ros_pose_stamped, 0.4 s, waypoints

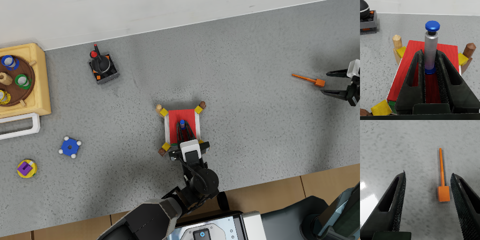R 384 -449 100, 43 62 -66, 84 -55 3, 49. L 338 -9 133, 99 4 -16, 4 -100 2, 12. Camera 199 27 902, 20 -4 -98, -20 -98 0
right_pose: {position: {x: 0.3844, y: -0.4494, z: 0.1004}, orientation: {x: -0.798, y: -0.440, z: -0.370, w: 0.184}}
right_gripper: {position: 0.0488}
left_pose: {position: {x: 0.3375, y: -0.0086, z: 0.1333}, orientation: {x: -0.761, y: -0.021, z: -0.648, w: 0.007}}
left_gripper: {position: 0.0116}

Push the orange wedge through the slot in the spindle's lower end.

right_pose: {position: {x: 0.3907, y: -0.5032, z: 0.0570}, orientation: {x: -0.813, y: -0.427, z: -0.349, w: 0.185}}
right_gripper: {position: 0.0426}
left_pose: {position: {x: 0.3375, y: -0.0086, z: 0.1333}, orientation: {x: -0.761, y: -0.021, z: -0.648, w: 0.006}}
left_gripper: {position: 0.0000}
